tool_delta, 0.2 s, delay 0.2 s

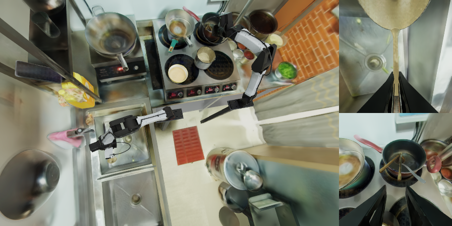R 419 752 827, -1 64 76, 100 0 2, 41. L -367 1097 -24, -13 97 -20, -97 -17 -18, 11. Camera 1288, 9 97 23, 100 -9 0

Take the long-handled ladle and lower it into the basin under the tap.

R486508540489509506499 L487485571501499500489
